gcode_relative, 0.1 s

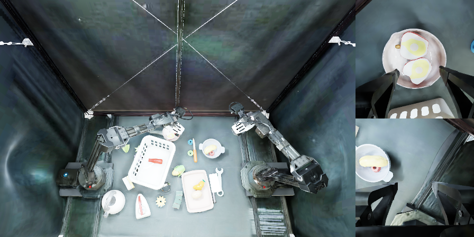R 230 -336 202, 13 7 -99, 51 -86 1, 54. L 281 32 72, 17 -8 -98, -55 -84 -2, 59. Camera -227 25 1247, 45 -2 -89, 0 -100 2

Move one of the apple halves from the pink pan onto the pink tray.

T1 G91 G1 X0.0 Y0.0 Z0.0 A0.0 B0.0 C0.0 S54.2
T2 G91 G1 X-0.1 Y0.1 Z0.3 A0.0 B0.0 C0.0 S60.3
